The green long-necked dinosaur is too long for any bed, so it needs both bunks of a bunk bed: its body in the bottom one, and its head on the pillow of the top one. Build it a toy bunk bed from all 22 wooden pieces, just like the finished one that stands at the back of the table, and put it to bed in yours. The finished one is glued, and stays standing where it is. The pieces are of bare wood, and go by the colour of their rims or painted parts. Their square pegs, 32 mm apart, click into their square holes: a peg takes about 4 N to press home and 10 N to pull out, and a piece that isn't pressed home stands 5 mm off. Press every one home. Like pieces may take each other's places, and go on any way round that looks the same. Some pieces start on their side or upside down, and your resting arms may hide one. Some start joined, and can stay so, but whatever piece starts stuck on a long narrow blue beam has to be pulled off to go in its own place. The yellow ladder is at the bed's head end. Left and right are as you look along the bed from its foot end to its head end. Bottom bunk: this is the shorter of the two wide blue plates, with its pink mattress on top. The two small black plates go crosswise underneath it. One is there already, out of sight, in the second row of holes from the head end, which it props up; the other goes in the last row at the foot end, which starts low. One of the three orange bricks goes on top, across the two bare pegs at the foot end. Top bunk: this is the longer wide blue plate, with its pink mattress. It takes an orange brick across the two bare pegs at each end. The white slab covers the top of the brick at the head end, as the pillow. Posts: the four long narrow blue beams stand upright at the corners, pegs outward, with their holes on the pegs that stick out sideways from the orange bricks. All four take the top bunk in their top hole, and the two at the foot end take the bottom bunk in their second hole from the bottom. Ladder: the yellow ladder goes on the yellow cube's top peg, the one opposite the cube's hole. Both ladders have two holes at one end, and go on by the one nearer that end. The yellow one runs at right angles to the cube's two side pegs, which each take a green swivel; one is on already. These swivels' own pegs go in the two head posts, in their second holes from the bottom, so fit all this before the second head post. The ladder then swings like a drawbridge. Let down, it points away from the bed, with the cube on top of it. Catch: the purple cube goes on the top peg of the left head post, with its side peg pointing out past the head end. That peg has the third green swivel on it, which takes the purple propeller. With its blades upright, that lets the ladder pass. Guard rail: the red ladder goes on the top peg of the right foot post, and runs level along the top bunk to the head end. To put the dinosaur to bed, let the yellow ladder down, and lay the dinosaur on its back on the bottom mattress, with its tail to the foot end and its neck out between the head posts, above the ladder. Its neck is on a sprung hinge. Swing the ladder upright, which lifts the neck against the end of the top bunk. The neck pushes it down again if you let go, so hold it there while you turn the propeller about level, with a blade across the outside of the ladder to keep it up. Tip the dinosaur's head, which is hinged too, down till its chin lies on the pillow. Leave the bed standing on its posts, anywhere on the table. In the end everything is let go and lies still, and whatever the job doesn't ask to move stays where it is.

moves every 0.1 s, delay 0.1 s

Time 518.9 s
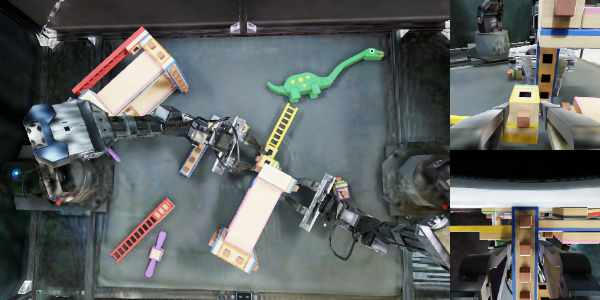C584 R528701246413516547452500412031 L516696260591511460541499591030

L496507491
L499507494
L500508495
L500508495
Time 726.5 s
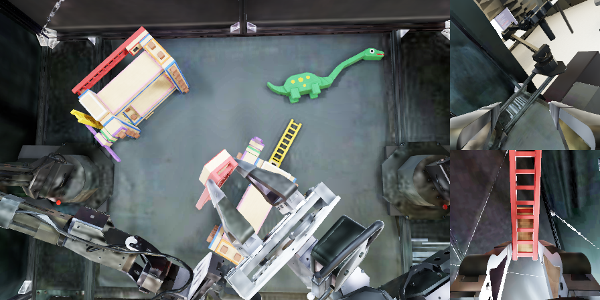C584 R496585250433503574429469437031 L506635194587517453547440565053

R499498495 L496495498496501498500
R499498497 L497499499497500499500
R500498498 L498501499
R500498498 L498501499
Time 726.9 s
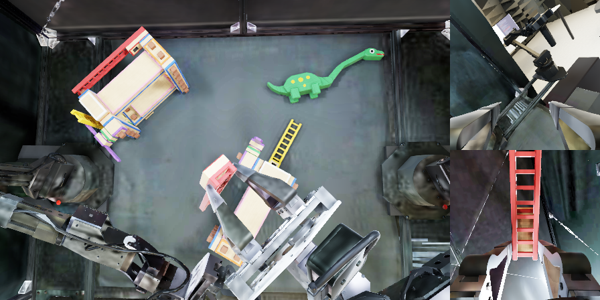C584 R496585250433503574428471436031 L505633194587515453546441566053

R500498499 L498501499
hold
hold
hold
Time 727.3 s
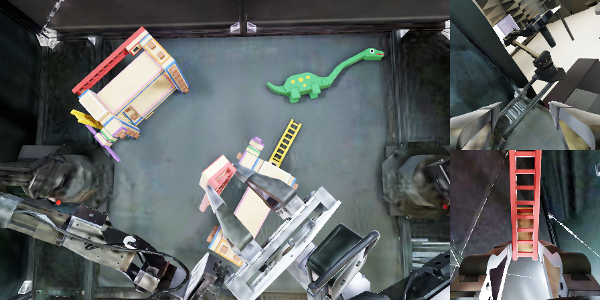C584 R496585249433504574429471436031 L505634194587514452546442567053

hold
hold
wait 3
R499503491504498493490 L493486497494503496500
R499506481508497486490 L487473494487505491500
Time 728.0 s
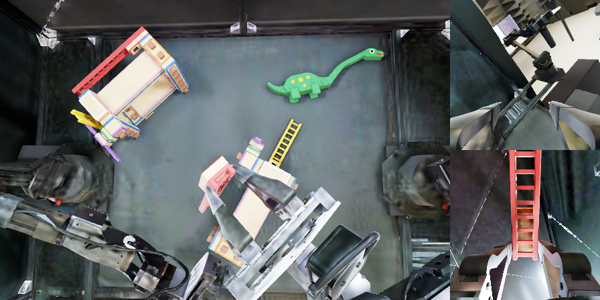C584 R496585249432504573429472435031 L505633193587513452546442567053

R498509473510496482490 L482462496483505487500
R496514470511495480490 L480460499482505487500
R496512480507497486490 L486474501488503491500
R497515480508497487490 L491492505490502496500
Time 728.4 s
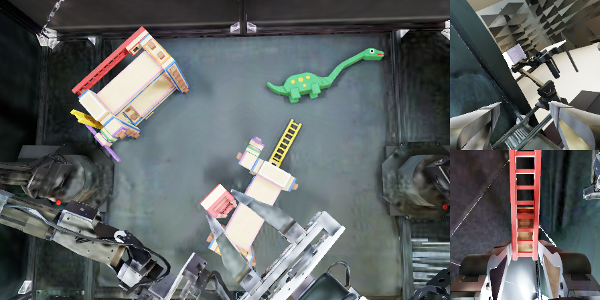C584 R496588239429509570430496429031 L498620192583489446542449575053

R496520477510497484490 L495508510490501500500
R496524475510496483490 L499524514492500504500
R496524476509496485490 L504534518494499507500
R498521480508497487490 L507541520496498509500
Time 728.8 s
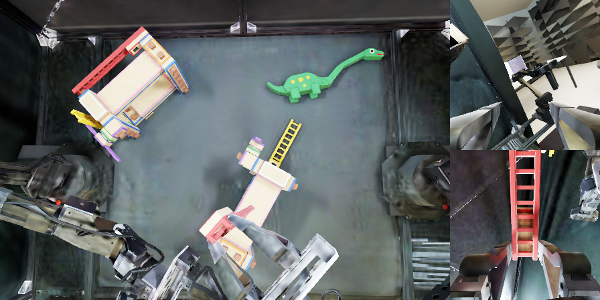C584 R495593233428513568433514427031 L496624193582485445544456578053

R498517486506498490490 L507534515498498507500
R498519486507498490490 L505535514498498508500
R498521484508497489490 L503539515497499509500
R499525481509497488490 L503545519496499511500
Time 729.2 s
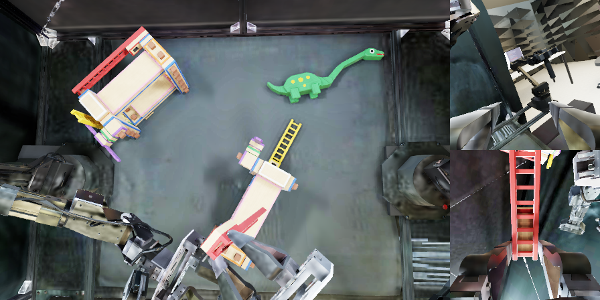C584 R496598227427516566439528426031 L496636198584490447547464581053

R499522485507498490490 L503535517497498508500
R500524486507498490490 L500534517497498509500
R500528485509498489490 L498539517496499510500
R501533481510497487490 L497544520495498512500
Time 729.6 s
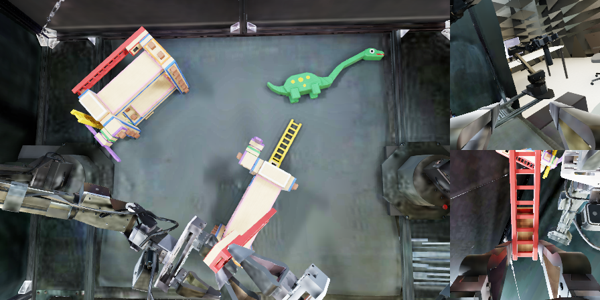C584 R496603222427518565445539427031 L496645202585495447549471582053

R501525486508498490490 L499533516497498508500
R502528485509498489490 L496531515497498508500
R503534482511497486490 L494533515496499509500
R503532483510497488490 L495530515496499509500
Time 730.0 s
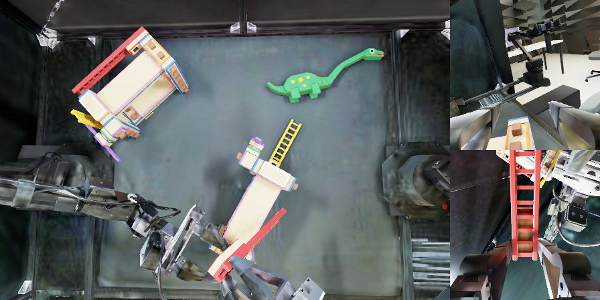C584 R497613216427521565454555430031 L493657207586501448551482584053

R506534482511497488490 L496527514497498508500
R507538483513497487490 L495525512497498507500
R506535485512497488490 L495522511498498506500
R508535485512497488490 L495521511497498506500
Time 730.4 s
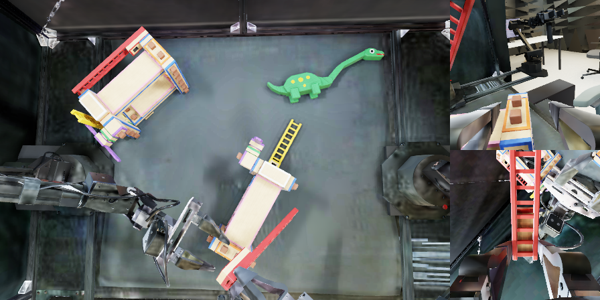C584 R499622211427523564464567435031 L491663210586504449551488585053

R510537485513497487490 L495522512497498507500
R509532487512497488490 L496519510497499506500
R511534487513497488490 L496519510498499506500
R513536488514497487490 L495518509498499506500
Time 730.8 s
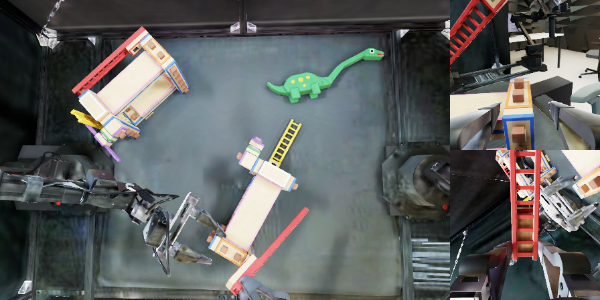C584 R502632206427524564477579444031 L489667212586506450551494586053

R511531490512498489490 L496517508499499505500
R513532490513497489490 L498512506499499503500
R516536490515497488490 L500509505
R514529493512497490490 L500508504
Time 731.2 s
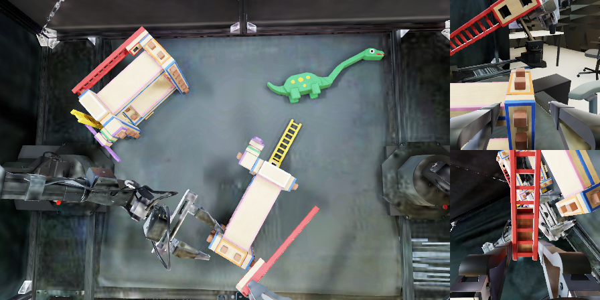C584 R507644201427524564492590457031 L488670214586508450551497586053

R516529492513497489490 L501507504
R518533494516497488490 L501507504
R514527496513498491490 L501508504
R515527496513497491490 L500506504
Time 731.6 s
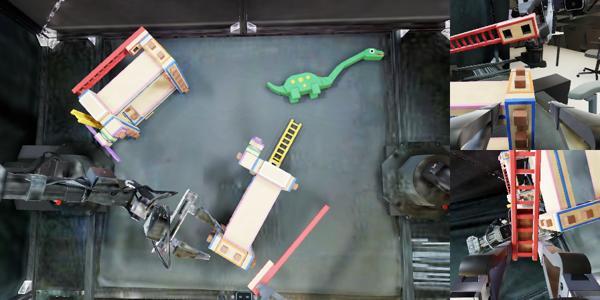C584 R512653198427523564505596471031 L488671214586508450550498586053

R515527498513497491490 L500504502
R514527498513498491490
R509524501510499493490 L500501500501500500460
R504522503508499495490 L500501500501500500460
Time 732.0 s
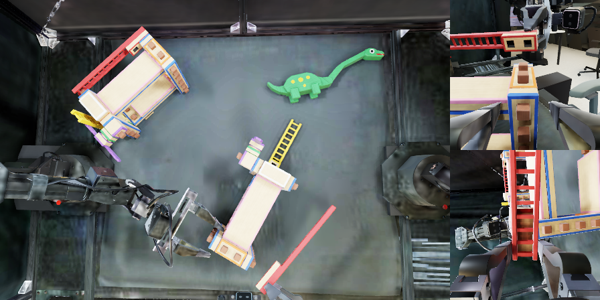C584 R516660197426522564514598483031 L488672215586509450550498587040

R502520505506500497490 L500500500500500500460
R501515505505500498490 L500500499500500500470
R499513506504500499490 L500500499500500500470
R498511507 L500500499500500500470
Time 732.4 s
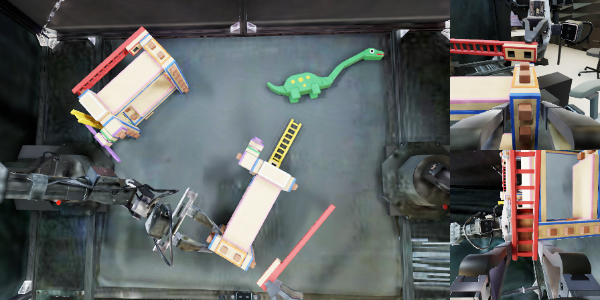C584 R516665197426521564517598488031 L488672215586509451550498587031

R498511507
R497511508
R498509508
R499506508
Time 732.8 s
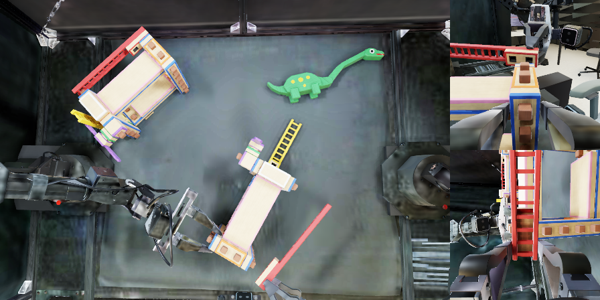C584 R515667197425521563517598488031 L488672215587509451550499587031

R500504507 L500502500
R500503507 L500504500
R500502506 L500504500
R500501504 L499503500
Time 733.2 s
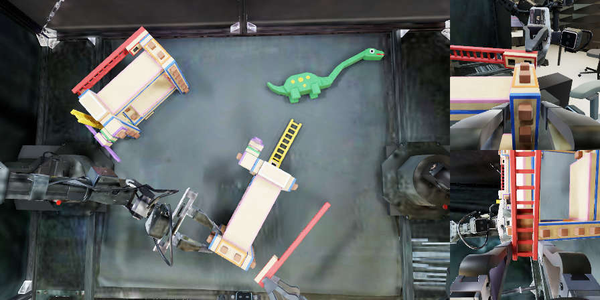C584 R515668198426520564517598489031 L488672215587508451549499587031

R500501502 L499503500
L499503500
L499503500
L499503500
L499504500
L499503500
R498499501 L500503500
R495498503500501500490
R492497504500502501490 L500502500
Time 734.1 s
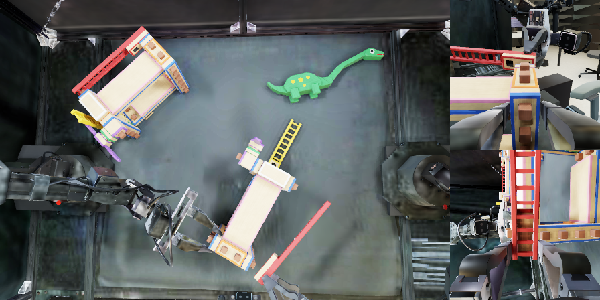C584 R515668199426520565517598489031 L488672215587508451549499587031

R491496503 L499502500
R493495501 L499502500
R494496500 L499502500
R495497499
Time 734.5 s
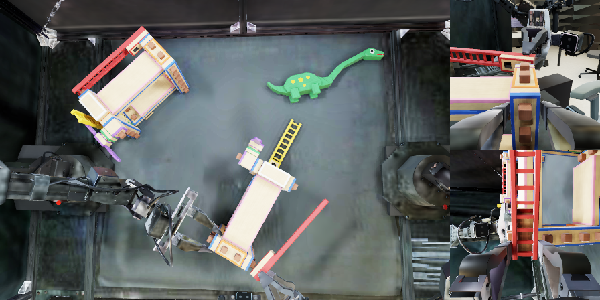C584 R513668201427519566516598490031 L488672215587508451549499587031

R495497499
R496496499
R496496499
R496496499
R496496499
R497496499
R497497499
